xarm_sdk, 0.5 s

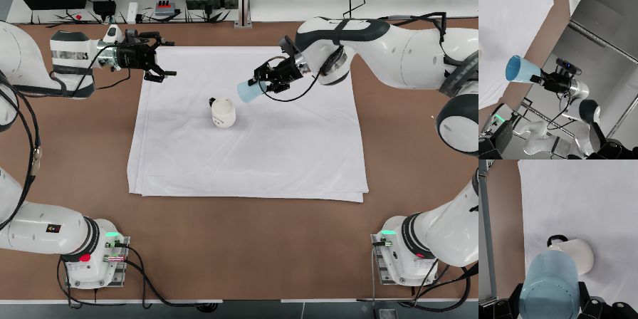R 499 -31 190, -2 77 -64, 0 -64 -77, 66. L 522 226 310, -3 -100 -8, 50 -9 86, 89. Camera -98 23 1035, 36 1 -93, -1 -100 -1
right.set_servo_cartesian([498.8, -31.0, 189.5, -129.7, 0.6, 0.6])
right.set_gripper_position(626)
left.set_servo_cartesian([521.8, 226.2, 310.0, 95.6, 30.1, 1.0])
left.set_gripper_position(850)

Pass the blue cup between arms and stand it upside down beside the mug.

right.set_servo_cartesian([485.3, -61.3, 125.3, -162.8, -0.2, -0.1])
right.set_gripper_position(238)
left.set_servo_cartesian([515.3, 238.9, 315.5, 97.0, 30.3, 0.9])
